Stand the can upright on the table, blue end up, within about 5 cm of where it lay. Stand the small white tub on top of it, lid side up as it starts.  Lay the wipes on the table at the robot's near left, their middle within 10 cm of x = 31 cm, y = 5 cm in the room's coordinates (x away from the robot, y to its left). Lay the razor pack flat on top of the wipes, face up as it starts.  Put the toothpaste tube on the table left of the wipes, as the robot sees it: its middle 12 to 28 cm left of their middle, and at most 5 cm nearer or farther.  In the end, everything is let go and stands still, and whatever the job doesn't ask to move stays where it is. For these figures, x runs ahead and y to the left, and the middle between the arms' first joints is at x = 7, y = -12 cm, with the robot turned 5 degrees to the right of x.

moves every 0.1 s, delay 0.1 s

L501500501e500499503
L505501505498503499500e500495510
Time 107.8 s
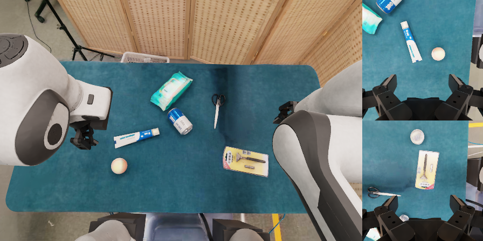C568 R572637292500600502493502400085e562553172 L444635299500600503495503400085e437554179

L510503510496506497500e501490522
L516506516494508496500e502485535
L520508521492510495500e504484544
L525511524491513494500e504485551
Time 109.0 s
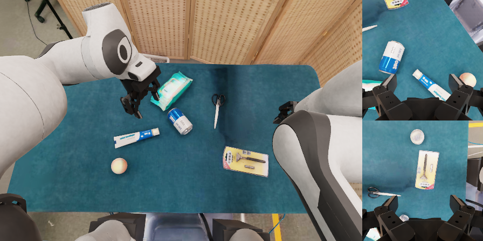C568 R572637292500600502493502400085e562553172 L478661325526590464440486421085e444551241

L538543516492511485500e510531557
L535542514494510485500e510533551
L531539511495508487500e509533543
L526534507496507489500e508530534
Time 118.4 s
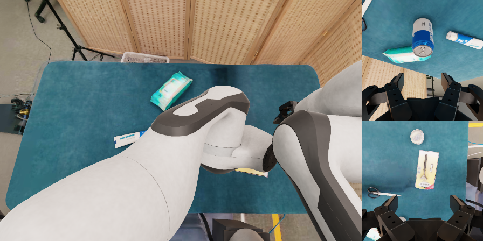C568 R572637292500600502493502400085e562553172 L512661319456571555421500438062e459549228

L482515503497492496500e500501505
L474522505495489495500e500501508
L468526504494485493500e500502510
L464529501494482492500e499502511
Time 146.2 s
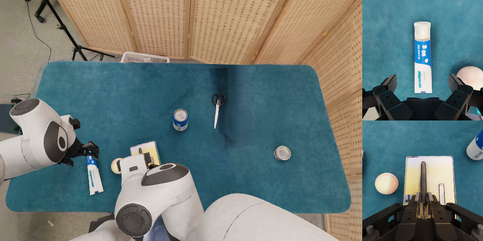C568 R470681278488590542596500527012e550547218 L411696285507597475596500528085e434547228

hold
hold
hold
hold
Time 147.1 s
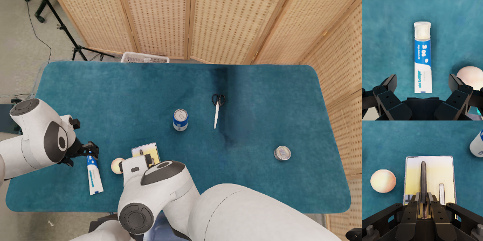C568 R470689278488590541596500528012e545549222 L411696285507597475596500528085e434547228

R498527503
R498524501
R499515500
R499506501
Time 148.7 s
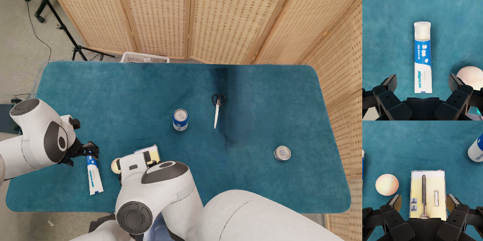C568 R469679279487590542596500528076e550547218 L411696285507597475596500528085e434547228

R502484499
R503496499
R502503499
hold
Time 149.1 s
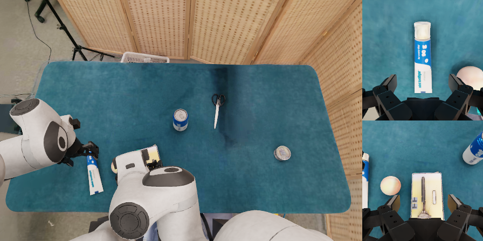C568 R470673278488590542596500527079e556546212 L411696285507597475596500528085e434547228

hold
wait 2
R504501503500502500500e500500500
R512503513498509502500e500500502
R525507526496519504500e499501505
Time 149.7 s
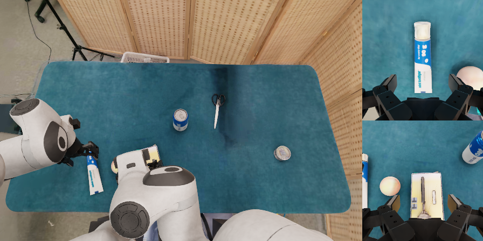C568 R471674279489590542597501524079e556546213 L411696285507597475596500528085e434547228

R537510536494528505500e498501509
R549514541493535507500e498501512
R560515545493541508500e500502514
R572516546493547509500e501502516
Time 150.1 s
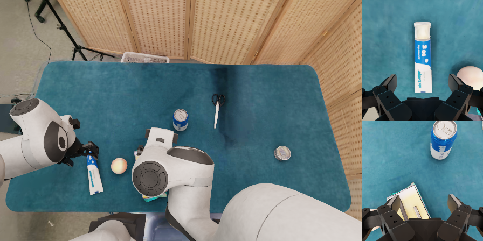C568 R489678295499593537597510476079e556546217 L411696285507597475596500528085e434547228

R581518542493552510500e503502517
R589519536494556511500e506503518
R596519528495559511500e509503518
R600519518496560511500e512503517
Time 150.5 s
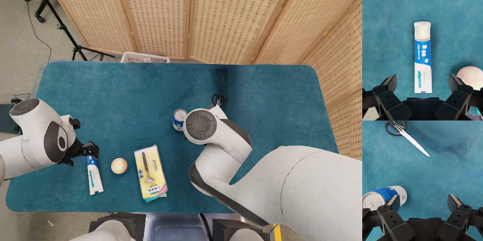C568 R527685312510597523544516412079e558547224 L411696285507597475596500528085e434547228

R600519507496560511500e515503516
R597519497497560510500e518504515
R592518489498558509500e521504514
R585517481498555507500e524504511
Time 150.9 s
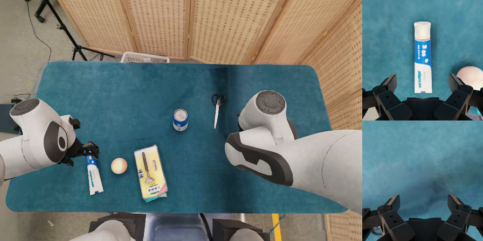C568 R570693314510599508454512412079e565549230 L411696285507597475596500528085e434547228

R580517474499556507500e525504508
R576516469499553507500e525504506
R560513471499540506500e521504503
R535508479500531504500e513502501
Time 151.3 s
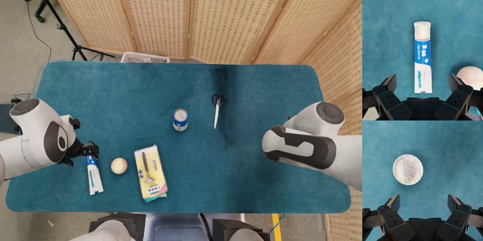C568 R604700302503600501405504470079e575550233 L411696285507597475596500528085e434547228

R522506484499523503500e509502501
R515504489500513502500e506501501
R505502496500504501500e503501501
R498500502
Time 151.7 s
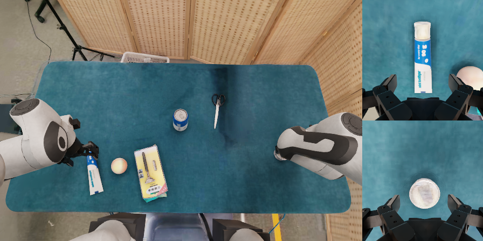C568 R613702296500600500400500498079e578551233 L411696285507597475596500528085e434547228

R498500501
hold
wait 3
R500512500
R500524500
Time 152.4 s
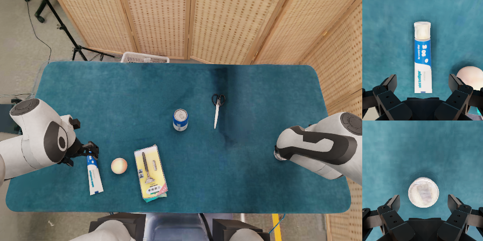C568 R613702296500600500400500498079e579551234 L411696285507597475596500528085e434547228

R501529501
R501523502
R501510502500500500460
R501504501500500500460
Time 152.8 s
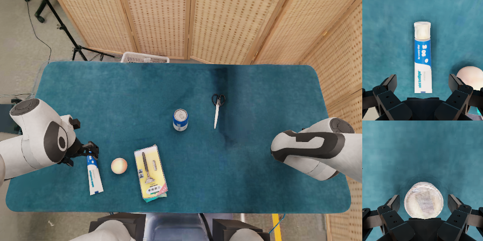C568 R613712296500600500400500498077e583555241 L411696285507597475596500528085e434547228

R501501501500500500460
R501501500500500500460
R500501500500500500460
R500502500500500500460
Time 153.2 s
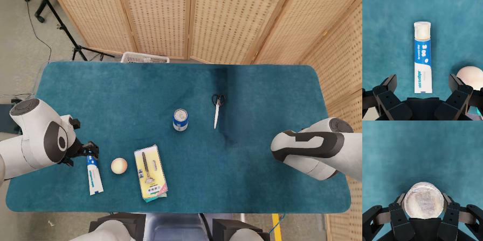C568 R613712296500600500400500498056e583556242 L411696285507597475596500528085e434547228

R500496500500500500460
R500490500500500500460
R500480500
R499475499
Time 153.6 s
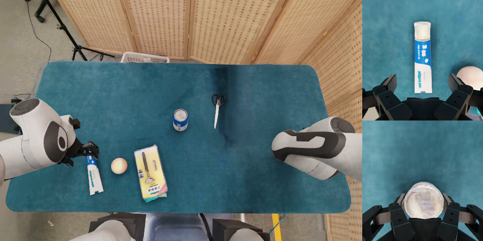C568 R613710297500600500400500498056e583555240 L411696285507597475596500528085e434547228

R499485499
R499496499
R500503499
hold
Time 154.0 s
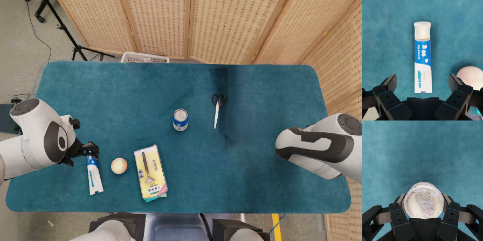C568 R613705296500600499400500498056e580552235 L411696285507597475596500528085e434547228

hold
hold
R497499505e499500501
R487496517500497500490e495500503
R471491532500494500490e489500506
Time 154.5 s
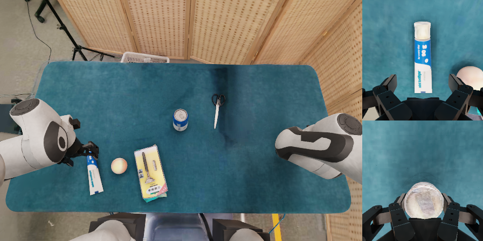C568 R612704298500600500400500497056e579552236 L411696285507597475596500528085e434547228

R453487546500492500490e483501509
R439483552500490500490e479501510
R425479553499489500490e476501509
R412476550499488500490e473501508
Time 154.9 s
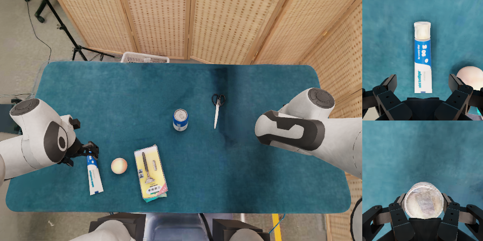C568 R590698317500600501401500483056e572552238 L411696285507597475596500528085e434547228

R401474543499487500490e471502506
R394473531499488500490e471502503
R394472519499488500490e472501500
R397472508499489500490e474501498
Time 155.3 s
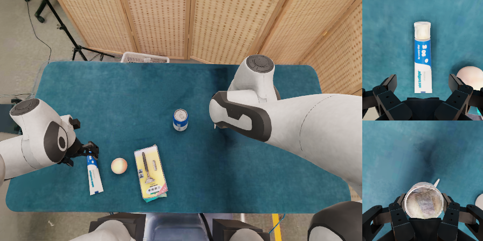C568 R546686333500600500407500463056e560552240 L411696285507597475596500528085e434547228

R407475498499490500490e476501497
R423480493500492500490e481501497
R444485492500494500490e486501497
R470492494499497500490e492501499
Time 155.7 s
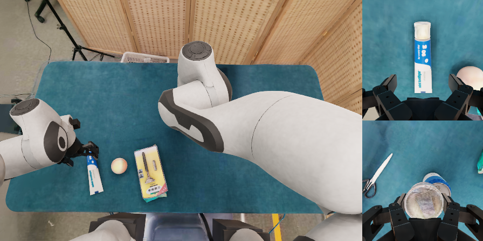C568 R508676331500600500413500450056e551553238 L411696285507597475596500528085e434547228

R491498499e497501501
R502501501
R501502501
R498501499
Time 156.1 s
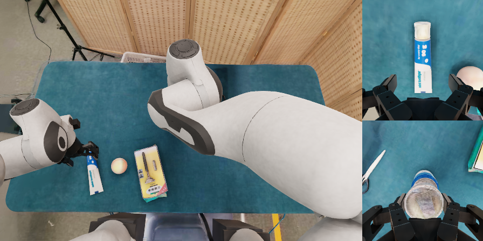C568 R504674330500600500414500449056e549553238 L411696285507597475596500528085e434547228

R498501499
hold
hold
R499510500
R499519500
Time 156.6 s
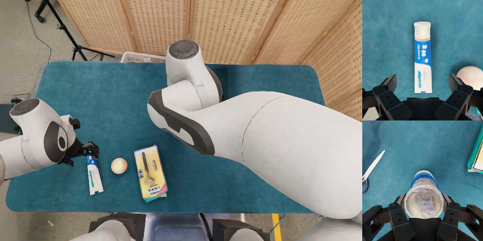C568 R504675330500600500414500449056e549553238 L411696285507597475596500528085e434547228

R499522499
R499517499
R499507500
R499504500
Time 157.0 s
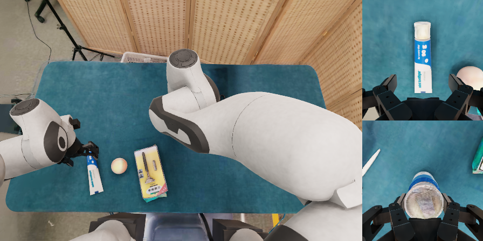C568 R504682330500600499414500449056e547555241 L411696285507597475596500528085e434547228

R499503500500500500523
R499502500500500500523
R500500500500500500523
R500500500500500500516
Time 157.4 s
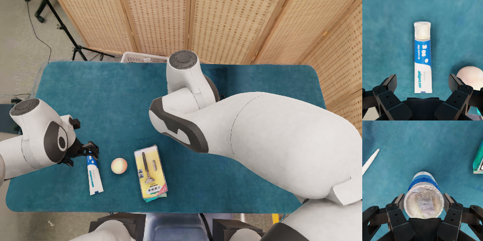C568 R504683330500600500414500449067e547555242 L411696285507597475596500528085e434547228

R500489500500500500514
R500477500500500500507
R500463499500500500506
R500459499
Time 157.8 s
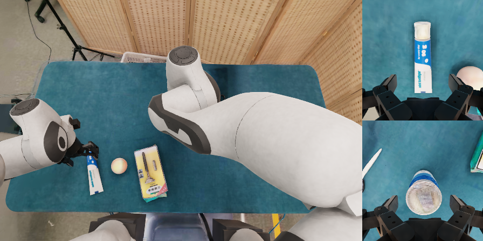C568 R503677330500600500414500449085e548554239 L411696285507597475596500528085e434547228

R500477499
R500495499
R500506499
R499502500
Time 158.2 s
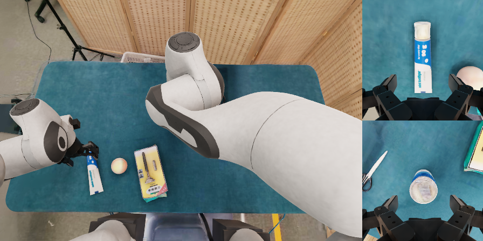C568 R504669330500600500414500449085e551551235 L411696285507597475596500528085e434547228

R500498500
hold
hold
hold
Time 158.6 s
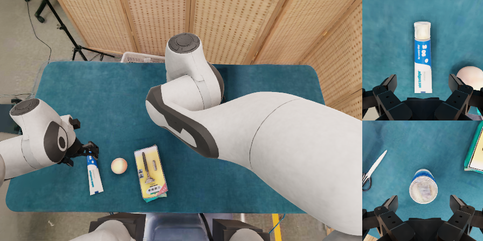C568 R503669330500600500414500449085e550552235 L411696285507597475596500528085e434547228

hold
hold
hold
hold
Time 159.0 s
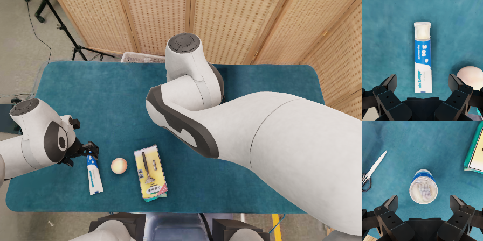C568 R503669330500600500414500449085e550552235 L411696285507597475596500528085e434547228

hold
hold
hold
hold
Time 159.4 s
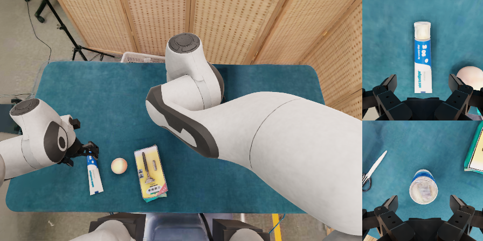C568 R504669330500600500414500449085e550552235 L411696285507597475596500528085e434547228

hold
hold
hold
hold
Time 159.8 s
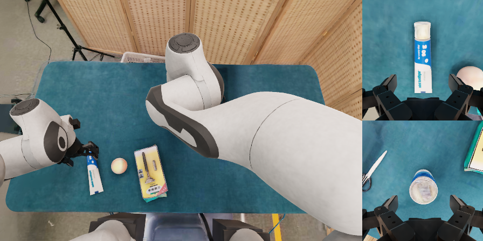C568 R503669330500600500414500449085e550552235 L411696285507597475596500528085e434547228

done
